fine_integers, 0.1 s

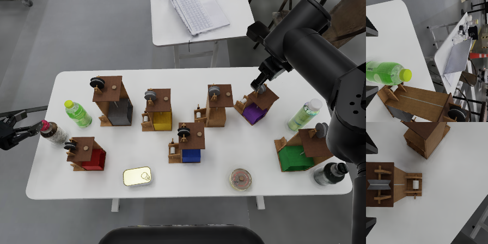R 611 -275 210, 8 6 -100, 60 -80 0, 83. L 493 503 185, 76 -45 -46, -51 -86 0, 68. Camera 147 -11 875, 43 2 -90, 0 -100 -2
61066,-27458,21028,-29517,-9791,-1480,8323,49326,50313,18547,23889,-6557,14455,6763

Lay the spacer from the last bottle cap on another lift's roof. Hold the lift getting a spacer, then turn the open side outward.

61152,-27322,20038,-29526,-9775,-1469,8452,49520,50180,17630,23884,-6546,14454,2754
